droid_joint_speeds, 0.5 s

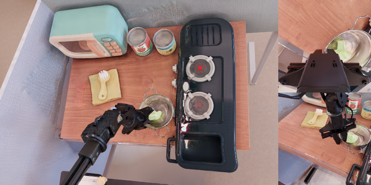R joints -12 -5 38 -10 48 -48, 248 -71 81, 10 -15 -98, 66 -73 18, 8. Camera 148 -258 741, 26 29 -92, 8 -96 -28

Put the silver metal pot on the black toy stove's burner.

[-0.51, 0.16, -0.19, 0.27, -0.04, -1.22, 1.00]
